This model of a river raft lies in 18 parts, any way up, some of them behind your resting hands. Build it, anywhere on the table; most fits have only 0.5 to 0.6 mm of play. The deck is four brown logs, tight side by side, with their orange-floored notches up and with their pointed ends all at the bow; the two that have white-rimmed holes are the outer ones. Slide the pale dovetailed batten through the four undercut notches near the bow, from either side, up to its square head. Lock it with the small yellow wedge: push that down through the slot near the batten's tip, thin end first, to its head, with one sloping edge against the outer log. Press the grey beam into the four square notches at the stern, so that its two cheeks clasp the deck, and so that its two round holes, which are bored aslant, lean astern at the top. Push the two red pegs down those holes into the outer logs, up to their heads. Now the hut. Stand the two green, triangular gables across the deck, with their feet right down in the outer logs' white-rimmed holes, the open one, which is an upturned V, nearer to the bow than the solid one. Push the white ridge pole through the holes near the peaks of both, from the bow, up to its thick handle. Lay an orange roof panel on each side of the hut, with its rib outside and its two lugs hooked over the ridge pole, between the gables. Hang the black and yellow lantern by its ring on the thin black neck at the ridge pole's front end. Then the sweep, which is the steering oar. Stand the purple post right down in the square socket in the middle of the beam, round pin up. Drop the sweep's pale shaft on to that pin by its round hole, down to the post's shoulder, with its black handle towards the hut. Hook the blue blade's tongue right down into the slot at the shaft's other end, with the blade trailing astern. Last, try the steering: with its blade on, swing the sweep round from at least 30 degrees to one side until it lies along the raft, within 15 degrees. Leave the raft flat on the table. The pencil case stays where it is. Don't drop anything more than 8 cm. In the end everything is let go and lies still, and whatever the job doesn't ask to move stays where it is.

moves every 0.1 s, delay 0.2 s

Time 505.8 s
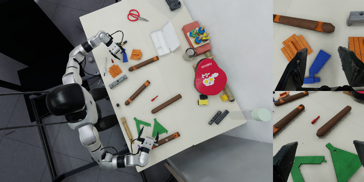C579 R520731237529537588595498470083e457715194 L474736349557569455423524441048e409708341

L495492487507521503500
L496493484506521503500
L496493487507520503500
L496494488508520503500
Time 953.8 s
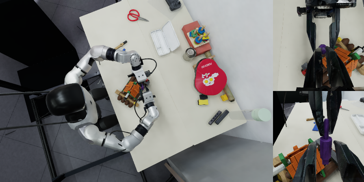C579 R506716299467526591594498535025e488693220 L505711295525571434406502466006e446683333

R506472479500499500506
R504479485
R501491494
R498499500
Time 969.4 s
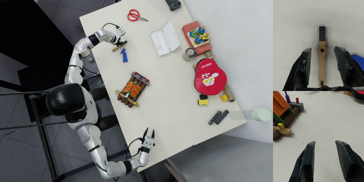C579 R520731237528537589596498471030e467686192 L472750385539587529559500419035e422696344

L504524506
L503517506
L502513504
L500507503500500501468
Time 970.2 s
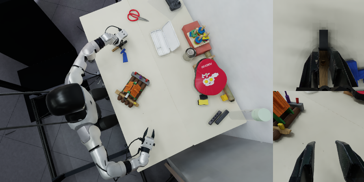C579 R520731237528537589596498471031e467686192 L474760388539587530560500420013e429701342

L501501499500501500488
L500497499
L501493499
L500482499
L501474499
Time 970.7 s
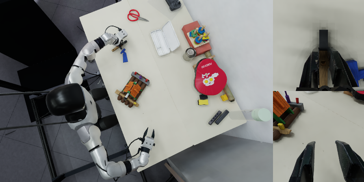C579 R520731237528537589596498471031e467686192 L474759388539587530559501419013e428700342

L502479498
L504491496
L503498497
L502497498
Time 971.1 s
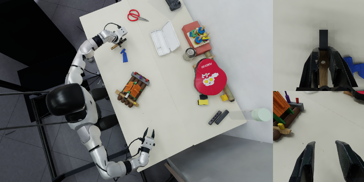C579 R520731237528537589596498471031e467686192 L473753388538587530559502419013e427697343

L502498499
L503498498
hold
L502499498
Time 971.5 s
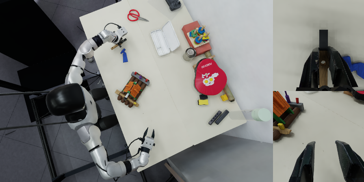C579 R520731237528537589596498471031e467686192 L473753388539587530559502419013e427697343

hold
hold
hold
hold
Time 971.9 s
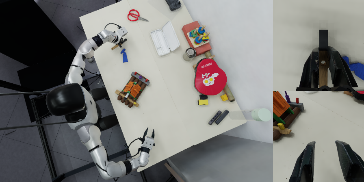C579 R520731237528537589596498471031e467686192 L474752388539587530559501419013e426697343

L501495497500505500490
L503489494500511500490
L505487488501517501490
L506488484502521502490
L508488478501523502490
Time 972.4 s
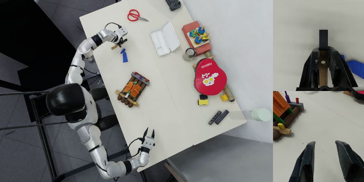C579 R520731237528537589596498471031e467686192 L475749385543587525551499414013e425695344

L510488476501523501490
L512487473501523501490
L513487471502523501490
L515487469502523501490
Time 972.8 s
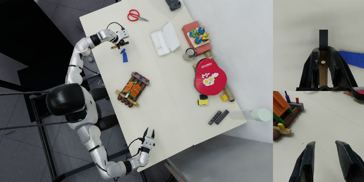C579 R520731237528537589596498471031e467686192 L478745377548587512527499404013e423692344

L515488467501523501490
L516488466501523500490
L515488465501522500490
L516488464502522500490
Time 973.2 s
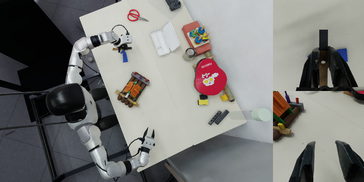C579 R520731237528537589596498471031e467686192 L484740365549587499499499400013e423690344

L517488463502522500490
L511493475501515501490
L511494475501515501490
L513492471501517500490
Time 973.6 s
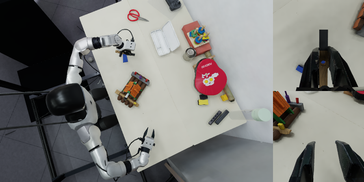C579 R520731237528537589596498471031e467686192 L489736352548587487475500403013e425688344

L512493477501514500490
L513493475501516499490
L515492471501518499490
L518490465502522499490
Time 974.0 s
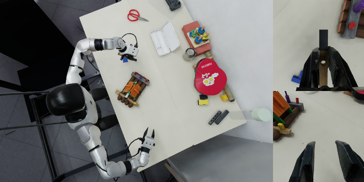C579 R520731237528537589596498471031e467686192 L492735344544587479459499409013e428687343

L517491463502523499490
L516493465502523500490
L516494467501523500490
L516494470501522499490e522504489
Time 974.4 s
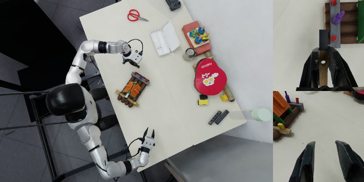C579 R520732237528537589596498471031e467686192 L497732331537587468436499423013e434687341

L515495472501522499490e521505488
L514494475501522498490
L513494478501521498490
L509495487502515498490
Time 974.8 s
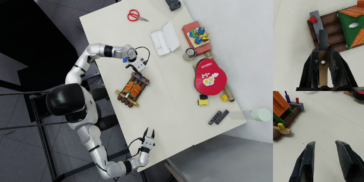C579 R520732237528537589596498471031e467686192 L501731319527587459418498443013e441688337

L508498489502514498490
L507499490502514499490
L507499488501515499490
L505501493501511499490
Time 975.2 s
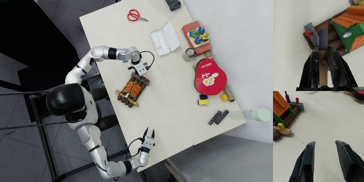C579 R520732237528537589596498471031e467686192 L503731314519587454409499459013e446689334

L504503496501507498490
L503505497501506499490
L503507497501505499490
L502507497501505500490
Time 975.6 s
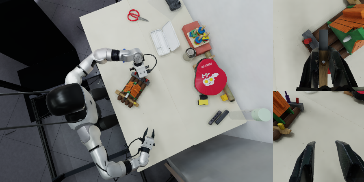C579 R520732237528537589596498471031e467686192 L504732313516587453405500468013e449690331

L502504498501504500490
L501501498501503500490
hold
hold
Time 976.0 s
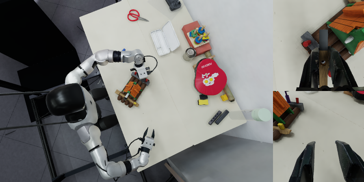C579 R520732237528537589596498471031e467686192 L505734312514587452404499472013e450691330

hold
L501500501502500500490
L501501501
L501502501
L501503500
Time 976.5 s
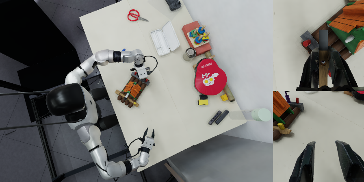C579 R520732237528537589596498471031e467686192 L505734313513587453404499472013e450691330

L501504499
L501505499
L501506499
L500506499
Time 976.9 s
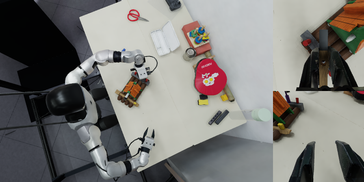C579 R520732237528537589596498471031e467686192 L505735312513587453404500472013e450691330

L500504499
L500502499
hold
hold
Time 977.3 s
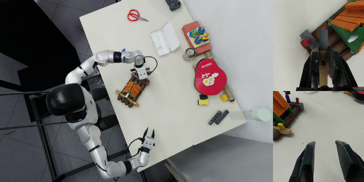C579 R520732237528537589596498471031e467686192 L505737313513587453404500472013e450692330

L500504500
L500508500
L501509499
L501509499
L501507500
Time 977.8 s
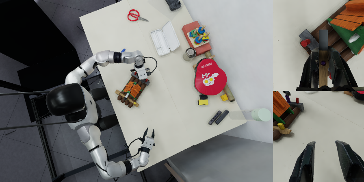C579 R520732237528537589596498471031e467686192 L505739312513587453404500473013e450693330

L500507500
L501507500
L500507500
L501504500
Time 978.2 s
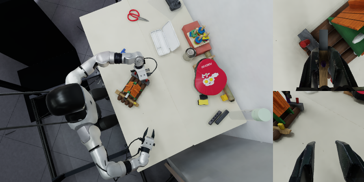C579 R520732237528537589596498471031e467686192 L505741312513588453404500473013e451694329

L500502500
L500502500
L500502500
L500502501
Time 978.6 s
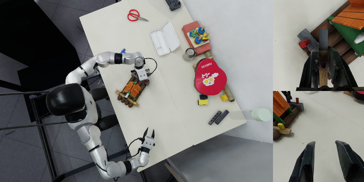C579 R520732237528537589596498471031e467686192 L505742312513587453404500473013e451695329

L500502500
L500502500
L500502500
L500502500
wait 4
L500501500
L500500500
L500500500500500500514
L500500500500500500514
L500500500500500500512
L500498499
L500497499
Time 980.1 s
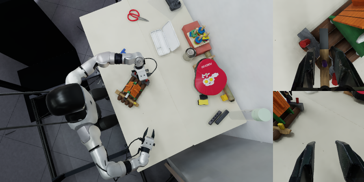C579 R520732237528537589596498471031e467686192 L505743312514588454404500472025e451695329

L500497499
L500497500
L500492500
L501488500
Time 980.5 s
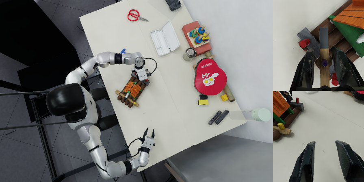C579 R520732237528537589596498471031e467686192 L505742312514588454404500472026e451695329

L501481500
L500477499
L500474499
L500474498
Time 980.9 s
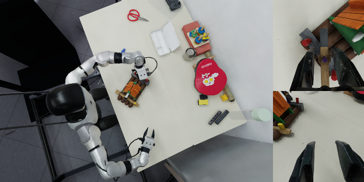C579 R520732237528537589596498471031e467686192 L505737313514588455404501472026e451692329

L500483497
L500492498
L500497498
L501497498
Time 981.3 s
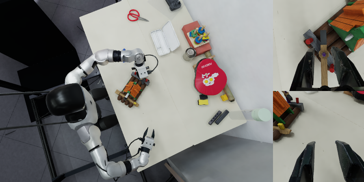C579 R520732237528537589596498471031e467686192 L505731313513588455404501472026e450689330

L501497498
L501497498
L501498498
hold
hold
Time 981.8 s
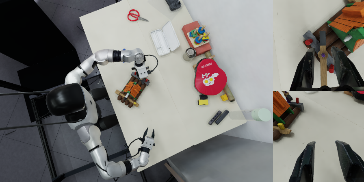C579 R520732237528537589596498471031e467686192 L505731313514588454404500472026e450689330

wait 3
L496498506505506499511
L492496513510512498511
L487496524514516498507
L483499530516516498500
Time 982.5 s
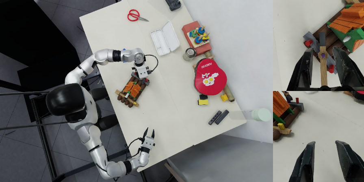C579 R520732237528537589596498471031e467686192 L504729314513589455403503477035e450688331

L480500535516516498500
L478500538516517498500
L478502538516517499500
L478503539515516499500e485491510
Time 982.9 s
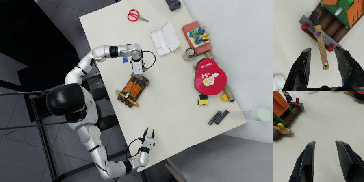C579 R520732237528537589596498471031e467686192 L498728325509595469400508497037e446686334

L482504530511512499500e489491507
L481507530510511500500
L480509531510512500500
L482507530509510500500
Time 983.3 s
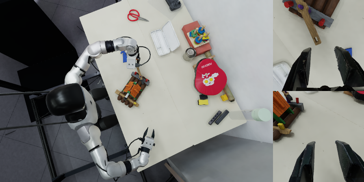C579 R520732237528537589596498471031e467686192 L492728336507598482402510515037e441683337

L481510533511510500500
L479511535511511500500
L480511533510510500500
L480513533510511500500
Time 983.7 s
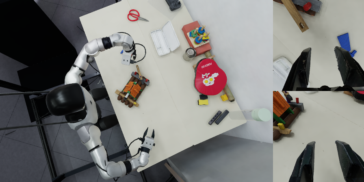C579 R520732237528537589596498471031e467686192 L486729346508599492405510529037e438683339

L479516535511511500500
L480515531510509501500
L479518531511510501500
L479521533512512501500
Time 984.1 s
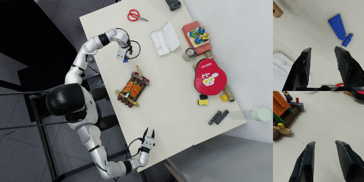C579 R520732237528537589596498471031e467686192 L481733357511599502410509543037e436684340

L480519529511509502500
L481521525510509503500
L484522521509509502500
L483523521510509502500
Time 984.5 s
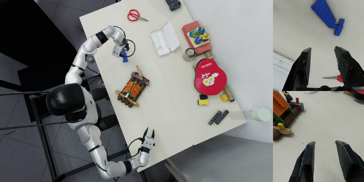C579 R520732237528537589596498471031e467686192 L478737365515598511416507555037e434685341

L486517517508506502500
L490516513506505502500
L492516509505504502500
L491516509505503503500
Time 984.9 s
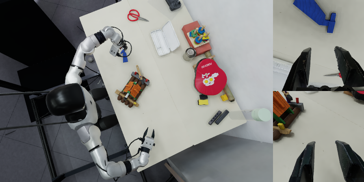C579 R520732237528537589596498471031e467686192 L475742369517597517422503563037e432686342

L492514508504503502500
L492513509504502502500
L492513508504502502500
L491512508504502502500
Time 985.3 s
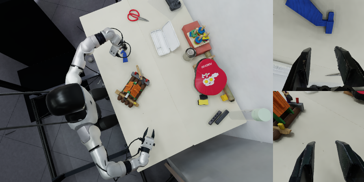C579 R520732237528537589596498471031e467686192 L474746371519596520425501566037e431687342

L491511507504501502500
L492508506503501503500
L493506505502500503500
L492505505501499503500
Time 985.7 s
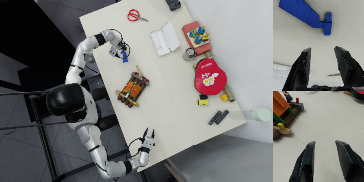C579 R520732237528537589596498471031e467686192 L474748372520596522427500568037e430687342

L493504504
L493504504
L493504504
L495504503
